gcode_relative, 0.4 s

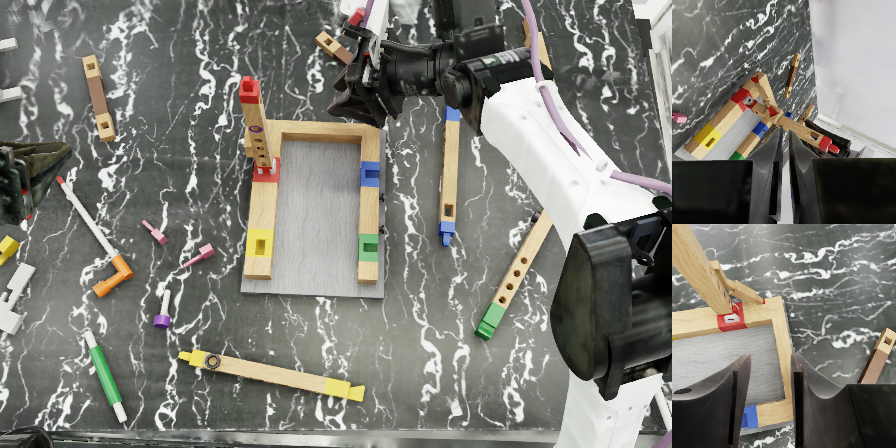R 468 -23 162, 17 89 -42, 98 -19 1, 31. L 328 268 254, 81 -10 -58, 57 -13 81, 0. Camera 61 -27 803, 34 0 -94, 4 -100 2

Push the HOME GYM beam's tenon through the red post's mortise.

T1 G91 G1 X33.5 Y-41.8 Z-17.3 A-2.0 B0.1 C-10.5 S30.5
T2 G91 G1 X0.2 Y-0.5 Z0.4 A0.0 B-0.2 C0.0 S0.0
